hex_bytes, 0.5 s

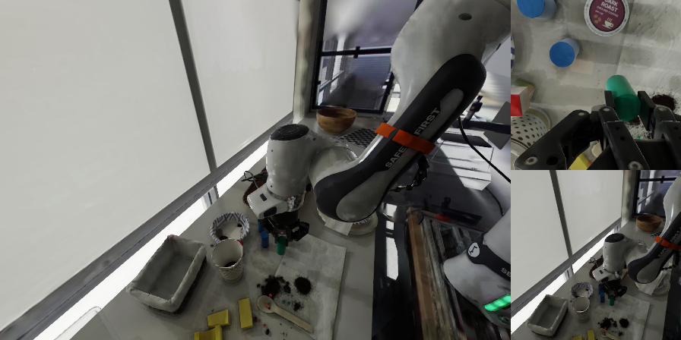R 53 470 322, -1 100 2, 94 2 -34, 29. Camera 579, -3 56 83, 100 6 0

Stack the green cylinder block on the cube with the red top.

7DF5226E2800800800FEE
